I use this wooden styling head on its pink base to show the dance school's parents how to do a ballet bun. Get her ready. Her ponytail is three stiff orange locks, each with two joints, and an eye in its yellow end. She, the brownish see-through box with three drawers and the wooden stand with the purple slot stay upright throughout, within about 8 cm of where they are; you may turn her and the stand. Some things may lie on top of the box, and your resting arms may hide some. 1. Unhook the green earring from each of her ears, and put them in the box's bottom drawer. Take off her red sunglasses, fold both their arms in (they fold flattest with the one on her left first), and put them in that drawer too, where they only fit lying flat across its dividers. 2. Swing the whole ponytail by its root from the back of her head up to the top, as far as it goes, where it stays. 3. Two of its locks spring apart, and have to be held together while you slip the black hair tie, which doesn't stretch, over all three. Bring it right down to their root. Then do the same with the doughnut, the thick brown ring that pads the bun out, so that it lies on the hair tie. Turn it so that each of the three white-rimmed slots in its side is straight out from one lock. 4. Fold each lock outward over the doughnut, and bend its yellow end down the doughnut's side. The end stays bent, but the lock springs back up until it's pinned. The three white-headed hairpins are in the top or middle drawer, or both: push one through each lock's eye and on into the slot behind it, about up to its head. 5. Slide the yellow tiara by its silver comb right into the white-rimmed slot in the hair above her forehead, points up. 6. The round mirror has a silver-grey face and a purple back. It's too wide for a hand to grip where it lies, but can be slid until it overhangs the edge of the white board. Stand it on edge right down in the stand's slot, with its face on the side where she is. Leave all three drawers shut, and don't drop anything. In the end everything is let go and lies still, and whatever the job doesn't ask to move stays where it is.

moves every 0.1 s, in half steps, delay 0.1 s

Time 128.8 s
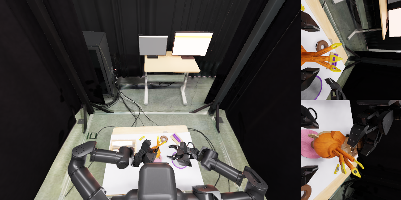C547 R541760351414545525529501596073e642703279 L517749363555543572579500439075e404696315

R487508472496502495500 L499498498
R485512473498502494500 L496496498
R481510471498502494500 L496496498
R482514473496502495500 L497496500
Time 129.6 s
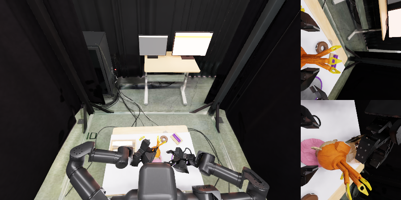C547 R536764342420553528533501594073e643702277 L515747364555542572579500439075e403695313

R485508482497500497500 L499498498
R482514481496502495500 L497498500
R476514478 L496498498
R476514478497502497500 L496496498
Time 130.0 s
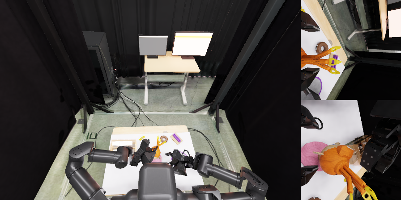C547 R533767339422556528535501594073e642703278 L514747364555542572579500439075e402695313

R478516477 L496496498
R475514477497500497500 L497496500
R478516477496502495500 L497498500
R483508483
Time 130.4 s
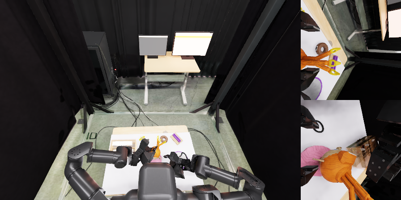C547 R530771335425559529537501593073e641707279 L513746364555543572579500439075e401694312

R481508487499500498500 L499498498
R480516488 L497496497
R474516485497500497500 L496496498
R476518484497502497500 L497496500
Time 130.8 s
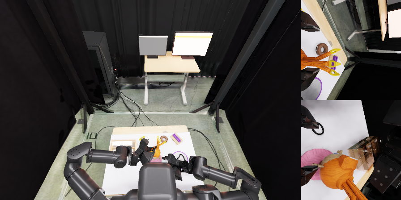C547 R527773334426561530538501592073e640710281 L513746364555543572579500439075e401694311

R473514483500502497500 L497498500
R475518482499502496500 L497496500
R475518482497500497500 L496496498
R478514487496500498500 L499496498
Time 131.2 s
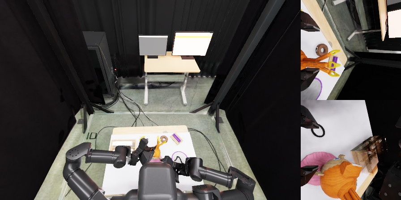C547 R523777331430564531540501591073e638717283 L512745365555543572579500439075e400694310

R480514488497500497500 L499498498
R478516490499502496500 L499498498
R474518488 L496496498
R474518488499502498500 L496496498
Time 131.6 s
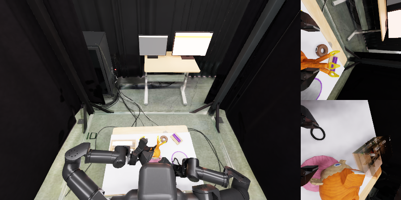C547 R520781329432566531542501591073e635723286 L511745365555543572579500439075e399693310

R477520488497502497500 L497496500
R477520485496502495500 L497498500
R476520487 L497496500
R477516488497500497500 L499496498
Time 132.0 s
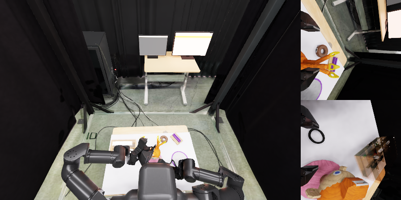C547 R516785327434569531543501590073e631729288 L510744365555543572579500439075e399693309

R481516490 L499496498
R482514491499502498500 L499498498
R484514493500502497500 L499498498
R483514489497500497500 L499498498
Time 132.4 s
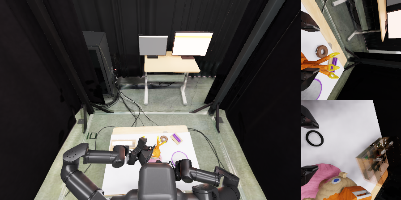C547 R513788326436570532545500590073e627733289 L509744365555543572579500439075e398693308

R484510490 L499496498
R486508493499500498500
R489508493 L500498497
R489508493499502498500 L499498498
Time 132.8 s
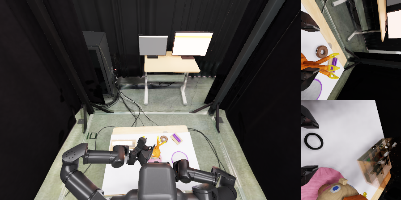C547 R510790324438572531545500589073e624736290 L509744365555543572579500439075e398692308

R491508495
R489508493
R491508495
R492506494499500498500 L500498500
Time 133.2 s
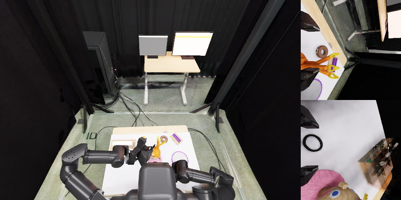C547 R509792324439572531546500589073e623738290 L509743365555543571579500439075e397692307

R493504495 L498498501
R492502496
R493504498 L497498500
R492504496
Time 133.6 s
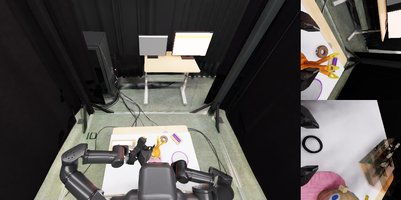C547 R508792323439573531546500589073e621740291 L509743365555543571579500439075e397692307

R493504495499500498500
R493504495
R493504498
R493504498 L498498501
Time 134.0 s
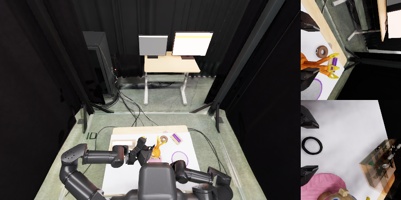C547 R507793322440574531546500589073e620741291 L508743365555543571579500439075e397692307

R492504496499502498500
R493504495
R492502496
R494500500
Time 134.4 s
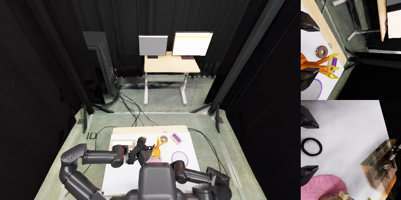C547 R506794322441575531547500588073e619742291 L508743365555543571579500439075e397692307

R496500498
hold
hold
R496504501500514500500
R494510505500528500500
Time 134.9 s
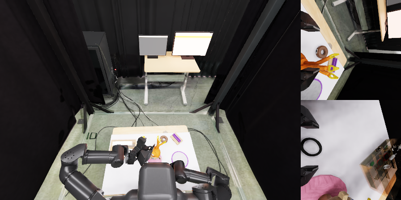C547 R506795322442575533549500587073e618743291 L508743365556543571579500439075e397692307

R490514501498534501500
R493514501498534501500
R492514499497534503500
R493514501498534501500
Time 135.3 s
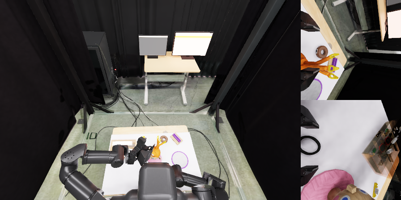C547 R505797324452574546568499573073e614750285 L508743365556543571579500439075e397692307

R493518498498528501500
R492520496498522501500
R497524497498512501500
R496526495
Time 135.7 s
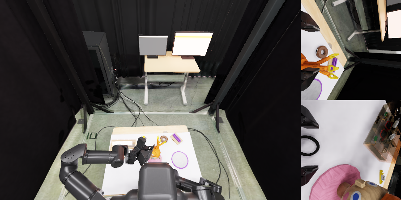C547 R505800325460574554580499560073e609755279 L508743365556543571579500439075e397692307

R500518497500500500492
R500508497499500498492
R500500497498500501484
R500500500500500500484
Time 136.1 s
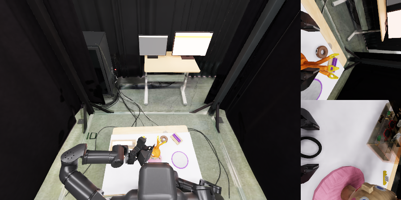C547 R504803324460574554581500559065e608755278 L508743365556543571579500439075e397692307

R501498502500500500484
R501500502500500500484
R501500502500500500484
R502502499500500500489
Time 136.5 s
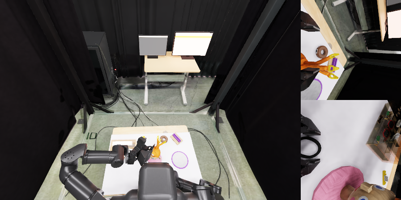C547 R504803324460574554581500559045e608755278 L508743365556543571579500439075e397692307

R502502499499500498493
R502502499499500498493
R502502499500500500493
hold
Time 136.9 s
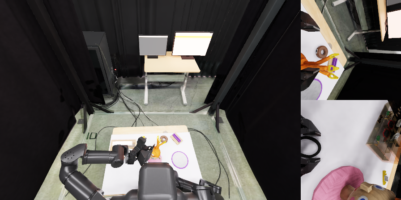C547 R504803324460574554581500559044e608755278 L508743365556543571579500439075e397692307

hold
R503474495
R508446491
R502422496
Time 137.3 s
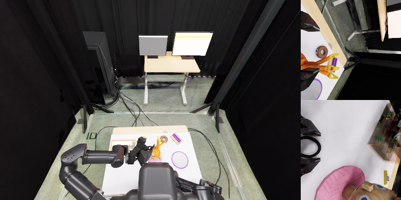C547 R505801322461576553581500559044e609755278 L508743365556543571579500439075e397692307

R503418500
R500446503
R496474508
R498492507
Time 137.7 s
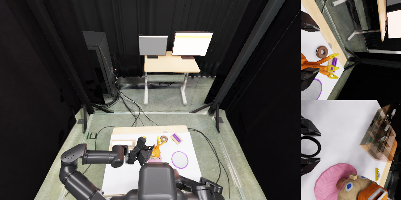C547 R506790321461575553581500559044e609754280 L508743365556543571579500439075e397692307

R497492505
R497492505
R497492505
R497494503
R498496501
hold
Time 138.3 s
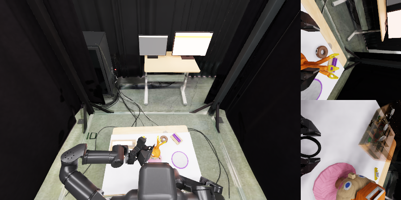C547 R506789322461574554581500559044e610754280 L508743365556543571579500439075e397692307

hold
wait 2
R518460503498490504490
R536422506498480507490
R551398523502478509490
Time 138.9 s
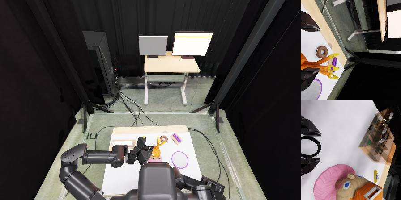C547 R508785321456575549577504563043e613751281 L508743365556543571579500439075e397692307

R552398524502478509490
R553396526504478507490
R553398523502478506490
R555398525504480505490
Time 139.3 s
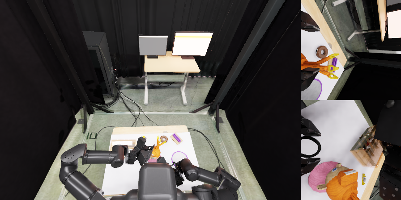C547 R516765322442572538564512576043e628732287 L508743365556543571579500439075e397692307

R556398526505480506490
R553398526504480507490
R554402527504480507490
R548414535502482506490
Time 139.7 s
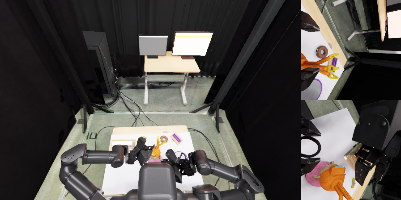C547 R525745324431568525549517586043e639709285 L508743365556543571579500439075e397692307

R543426542501482504490e512442480
R530440551501478507490
R522452563501476510490
R505468571499474514490
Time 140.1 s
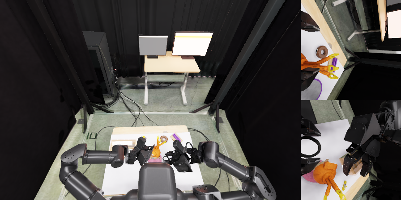C547 R533732331425565512532520593043e641700283 L508743365556543571579500439075e397692307

R498482578497472515490
R494492549495482509490
R490502547496484508490
R486508558496478508490
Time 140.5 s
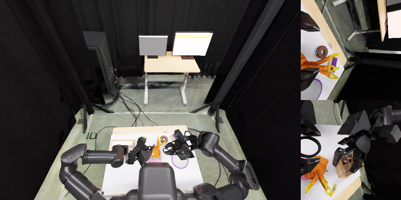C547 R533728342419559500516523596043e636711293 L508743365556543571579500439075e397692307

R483512561495480509490
R483512561495480509490
R485514563496478508490
R485514560496480508490
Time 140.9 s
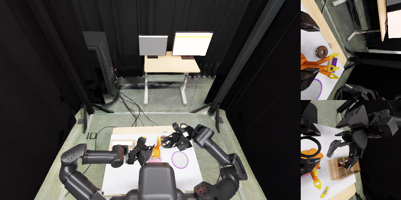C547 R530730355417553483497526597043e628716304 L508743365556543571579500439075e397692307

R488508539497488505490
R491508533497492503490
R492506531498490504490
R492508531498490504490
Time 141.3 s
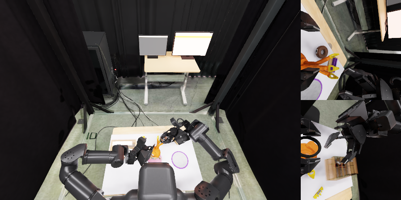C547 R529732363417549474486527595043e621718312 L508743365556543571579500439075e397692307

R493508526497492503490
R495506522497494503490
R496504517
R496504514498496501490
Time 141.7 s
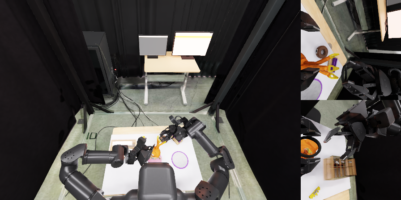C547 R528733368417547469481528594043e617718316 L508743365556543571579500439075e397692307

R496504514500494503490
R496506514
R497506513498496501490
R498502507
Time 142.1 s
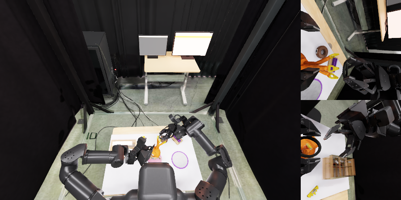C547 R527733370418546467477527593043e615719318 L508743365556543571579500439075e397692307

R498502504
hold
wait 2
L509506495
L519512492
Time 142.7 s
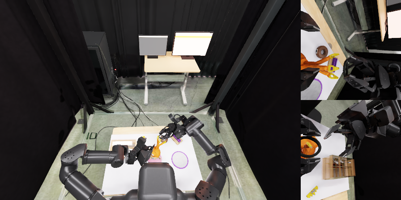C547 R527734371418546466476528593043e614718319 L508743365555543572579500439075e397692307

L527516488
L525516489
L524516488
L522516489
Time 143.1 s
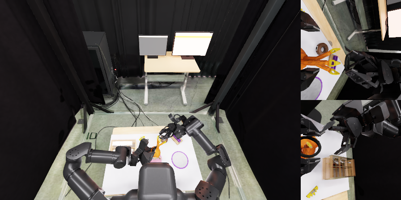C547 R527734371418546465476528593043e614718319 L513745363555543572579500439075e401694311

L524516491
L525518495500502500500
L527518495
L525518495
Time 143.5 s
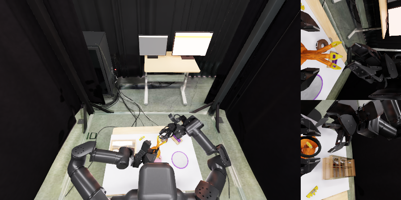C547 R527734371418546465476528593043e614718319 L518748362556542571579500438075e405696315

L525518495
L516512497
L514510507
L517512517
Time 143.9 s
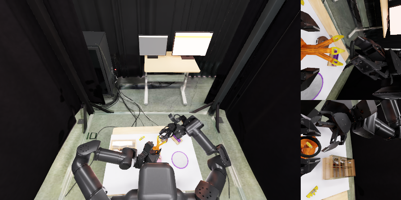C547 R527734371418546465476528593043e614718319 L521751361556543571578500438075e409698318

L520514520
L520514520
L513508512
L510506512
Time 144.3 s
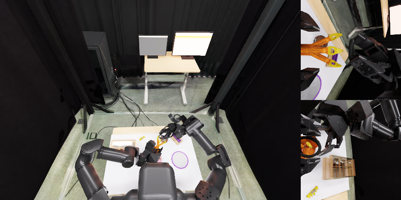C547 R527734371418546465476528593043e614718319 L525754365556543571578501438075e412700321

L514508514
L516510516
L513508512
L510508512
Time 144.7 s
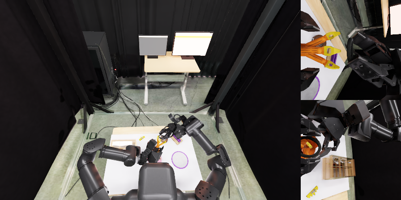C547 R527734371418546465476528593043e614718319 L527755368556543571578501438075e415701323

L512508511
L512508511
L511506509
L509504508
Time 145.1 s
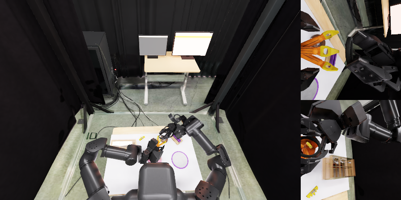C547 R527734371418546465476528593043e614718319 L529757370556543571578501438075e417701324

L509504508
L507502505
L502500499497502500492
L499498493497502500492
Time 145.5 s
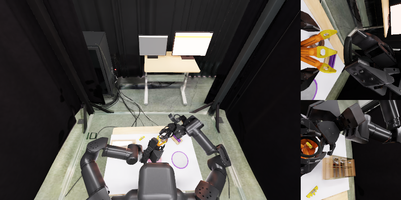C547 R527734371418546465476528593043e614718319 L530758371556543571578500438074e418702324

L495494494500500500485
L496496493502500499484
L498496494500500500484
L498500494500500500487
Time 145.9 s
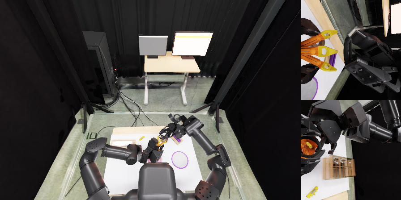C547 R527734371418546465476528593043e614718319 L529757370557543570578500437057e417701324

L496498495500500500484
L496498495500500500485
L496498495500500500490
L496500495
